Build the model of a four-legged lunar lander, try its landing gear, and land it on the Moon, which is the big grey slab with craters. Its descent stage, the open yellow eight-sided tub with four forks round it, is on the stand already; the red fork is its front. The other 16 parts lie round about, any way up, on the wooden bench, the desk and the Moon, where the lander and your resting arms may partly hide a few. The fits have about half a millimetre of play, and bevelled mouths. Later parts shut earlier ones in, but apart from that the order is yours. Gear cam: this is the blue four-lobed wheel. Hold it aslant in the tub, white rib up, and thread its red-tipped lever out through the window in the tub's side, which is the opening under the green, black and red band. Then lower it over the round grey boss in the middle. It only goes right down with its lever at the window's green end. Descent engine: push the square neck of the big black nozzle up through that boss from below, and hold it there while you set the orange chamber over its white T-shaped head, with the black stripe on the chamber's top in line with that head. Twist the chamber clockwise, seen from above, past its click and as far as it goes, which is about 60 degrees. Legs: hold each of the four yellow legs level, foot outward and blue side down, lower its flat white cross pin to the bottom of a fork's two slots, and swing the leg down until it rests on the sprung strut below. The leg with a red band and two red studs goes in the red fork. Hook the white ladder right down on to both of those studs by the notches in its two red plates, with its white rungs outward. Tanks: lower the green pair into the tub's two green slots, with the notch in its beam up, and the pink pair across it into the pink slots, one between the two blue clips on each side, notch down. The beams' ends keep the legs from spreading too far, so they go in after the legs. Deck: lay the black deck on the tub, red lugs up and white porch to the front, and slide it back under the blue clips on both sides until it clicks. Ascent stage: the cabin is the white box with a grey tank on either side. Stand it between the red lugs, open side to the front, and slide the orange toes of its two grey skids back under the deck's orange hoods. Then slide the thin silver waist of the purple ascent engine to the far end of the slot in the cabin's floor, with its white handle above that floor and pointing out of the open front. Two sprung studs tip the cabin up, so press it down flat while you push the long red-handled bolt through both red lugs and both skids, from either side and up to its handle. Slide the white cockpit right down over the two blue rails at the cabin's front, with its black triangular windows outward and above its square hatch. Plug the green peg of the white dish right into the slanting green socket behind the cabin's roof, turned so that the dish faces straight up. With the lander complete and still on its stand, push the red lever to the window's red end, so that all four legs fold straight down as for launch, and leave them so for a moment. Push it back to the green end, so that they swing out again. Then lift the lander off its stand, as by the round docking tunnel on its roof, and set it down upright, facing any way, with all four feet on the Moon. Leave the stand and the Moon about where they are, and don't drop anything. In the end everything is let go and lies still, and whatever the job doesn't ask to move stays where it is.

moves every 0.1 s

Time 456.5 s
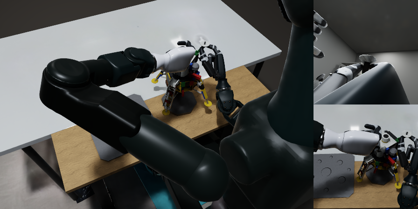C551 R543650438441430540567486573010e606703363 L523646421531551580594496467000e453599342

R497502498
R498501499
R498501500
R498501499e503499505
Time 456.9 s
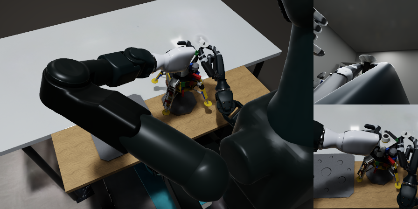C551 R542650438441431541567486573010e606703363 L523646421531551580594496467000e453599342

R498502500e504499506
R498503501
R498505502
R498505501
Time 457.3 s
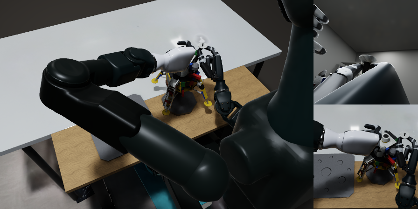C551 R541652438441431541567486573010e606703364 L523646421531551580594496467000e453599342

R498504501
R498504501
R498504501
R498505501
